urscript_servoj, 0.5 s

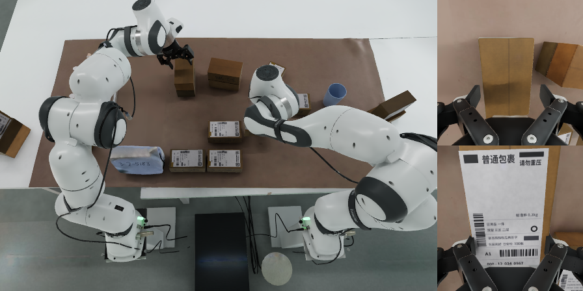R joints 6 -12 29 -139 6 129 124, 366 -134 102, 0 0 -100, -100 2 0, 79. L joints -18 19 -3 -95 -16 122 -10, 641 178 136, 1 -27 -96, 2 -96 27, 88. Camera -140 10 1135, 37 1 -93, -1 -100 -1
servoj([0.0980, -0.2040, 0.5071, -2.4208, 0.1024, 2.2471, 2.1691]) # right
rq_move(27) # right
servoj([-0.3148, 0.3384, -0.0477, -1.6659, -0.2804, 2.1248, -0.1832]) # left
rq_move(2) # left

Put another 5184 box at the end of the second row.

servoj([0.0979, -0.2093, 0.5065, -2.4223, 0.1035, 2.2361, 2.1682]) # right
rq_move(144) # right
servoj([-0.3125, 0.3283, -0.0434, -1.6858, -0.2805, 2.1262, -0.1774]) # left
rq_move(1) # left
